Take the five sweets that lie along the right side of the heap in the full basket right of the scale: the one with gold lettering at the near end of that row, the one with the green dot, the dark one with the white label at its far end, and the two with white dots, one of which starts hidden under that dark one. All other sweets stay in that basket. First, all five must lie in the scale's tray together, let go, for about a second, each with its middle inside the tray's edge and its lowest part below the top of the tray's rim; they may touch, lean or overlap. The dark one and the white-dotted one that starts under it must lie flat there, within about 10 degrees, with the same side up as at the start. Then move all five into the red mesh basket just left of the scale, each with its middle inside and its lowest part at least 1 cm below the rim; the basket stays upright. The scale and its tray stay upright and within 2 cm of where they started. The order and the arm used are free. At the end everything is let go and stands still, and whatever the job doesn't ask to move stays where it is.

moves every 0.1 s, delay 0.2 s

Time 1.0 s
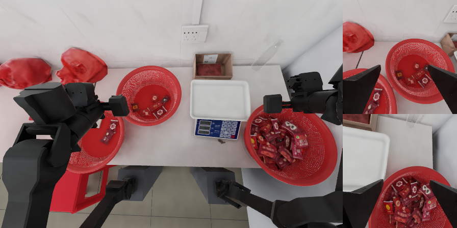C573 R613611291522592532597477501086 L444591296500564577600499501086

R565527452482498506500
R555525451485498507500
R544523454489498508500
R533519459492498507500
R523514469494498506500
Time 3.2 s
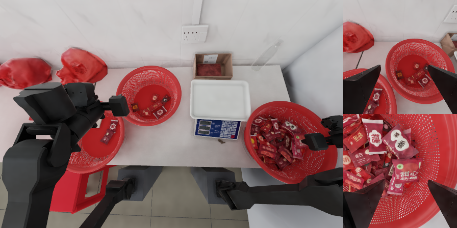C573 R651639260502600504599497510082 L444591296500564577600499501086

R502514501501500501500
R501514502
R501513501502500501500
R501513501
R501513502
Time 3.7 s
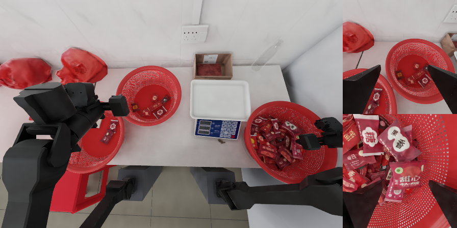C573 R652646261501600506599499510082 L444591296500564577600499501086

R501514502
R501514501
R500512501
R500509501
R500505501
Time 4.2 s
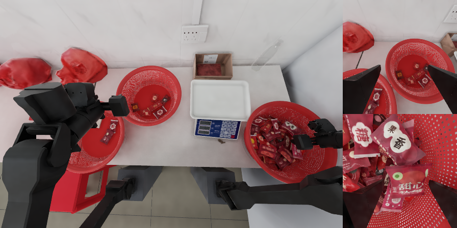C573 R652652261501600506599499510082 L444591296500564577600499501086

R500503501
R500502500500501501465
R500501500500501500465
R500501500500500500480
R499501501500499500494
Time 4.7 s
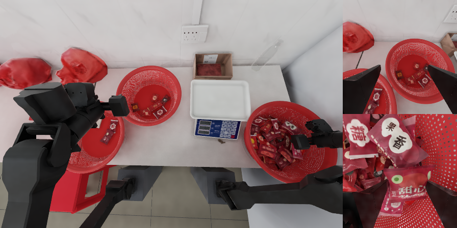C573 R652654261500600506600499510054 L444591296500564577600499501086

R500500500500500500494
R500501500500500500494
R501494500500500500504
R500489499
R499486499
R498486499
